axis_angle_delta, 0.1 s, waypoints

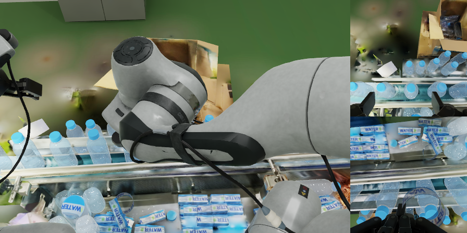R 312 2 351, 16 0 -99, 7 100 2, 1. L 347 303 490, 47 2 -88, 0 -100 -2, 90. Camera -127 -49 1002, 61 -3 -79, -5 -100 0

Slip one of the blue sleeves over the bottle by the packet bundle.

right position: 6.4 3.5 -2.6; rotation: -0.28 0.96 -0.07 2.6; gripper: 0.0
